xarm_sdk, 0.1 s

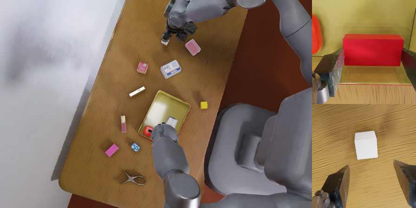R 572 -372 84, 19 -3 -98, 18 98 0, 50. L 431 114 34, 0 0 -100, -99 13 0, 59. Camera 445 180 1448, 5 -16 -99, -95 -31 0
right.set_servo_cartesian([571.9, -372.0, 83.7, 179.9, 11.0, 169.6])
right.set_gripper_position(485)
left.set_servo_cartesian([430.6, 113.7, 33.8, -180.0, 0.3, -97.7])
left.set_gripper_position(570)

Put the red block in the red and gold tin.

right.set_gripper_position(480)
left.set_servo_cartesian([430.9, 112.9, 24.8, -179.8, 0.2, -97.8])
left.set_gripper_position(468)
